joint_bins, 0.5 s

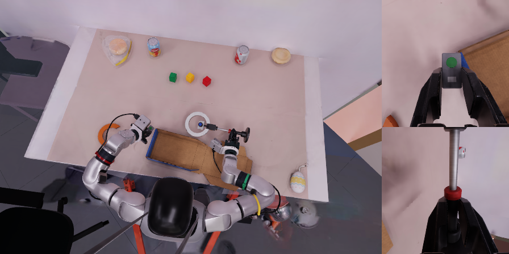R joints -56 -71 70 -36 17 69 -25, 365 -206 104, 96 -10 -26, 26 -1 97, 13. L joints -48 72 -30 -7 -73 59 -8, 344 175 72, 53 -35 -77, -54 -84 2, 23. Camera 2 -39 1057, 36 2 -93, 10 -99 2

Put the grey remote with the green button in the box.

128 128 128 128 128 128 128 0 110 124 96 119 177 101 58 0
